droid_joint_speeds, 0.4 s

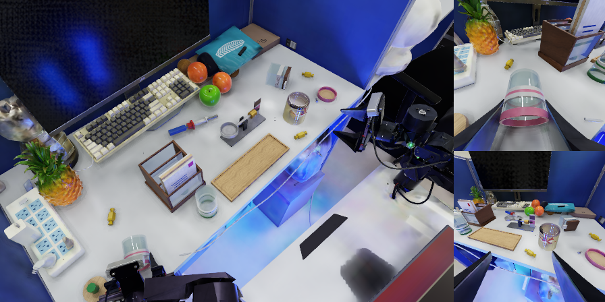R joints 8 0 2 -8 -17 -1, 228 -218 145, 90 41 -15, 42 -91 -3, 88. L joints 55 100 28 19 67 53, 290 440 33, 88 -34 -34, -36 -93 0, 63. Camera 18 368 766, 44 -35 -83, -62 -78 0

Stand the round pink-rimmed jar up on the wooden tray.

[-0.12, 0.70, 0.20, 0.23, -0.10, -0.10, 0.00, -0.02, -0.36, 0.08, -0.53, -0.08, 0.10, 0.75]
